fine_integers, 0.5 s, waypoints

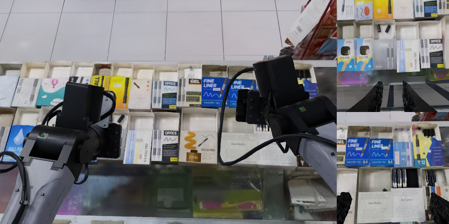R 358 -150 191, 60 -6 -80, -7 -100 3, 94. L 276 199 185, 46 -1 -89, -5 -100 -1, 26. Camera -16 19 846, 47 6 -88, 3 -100 -5
35788,-14974,19083,29332,-849,9767,9357,27593,19938,18478,-30487,859,-7483,2583

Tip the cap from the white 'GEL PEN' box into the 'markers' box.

32391,-21862,20040,30326,-397,7851,9378,29311,17017,12561,-30116,245,-8830,2592
